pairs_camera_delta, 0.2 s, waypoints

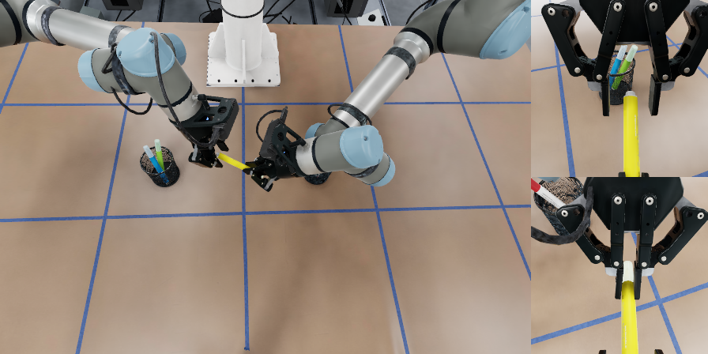R -110 -51 706, 28 48 83, -27 87 -41, 45. L -39 -21 725, -72 10 69, 27 -87 41, 14. Camera 812, 5 -41 -91

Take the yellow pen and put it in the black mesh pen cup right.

R: position x=+3 y=+1 z=+2 rotation rx=+0.0 ry=+0.1 rz=+0.0 grip=-1 | L: position x=+0 y=+0 z=+0 rotation rx=+0.1 ry=+0.0 rz=+0.0 grip=-14
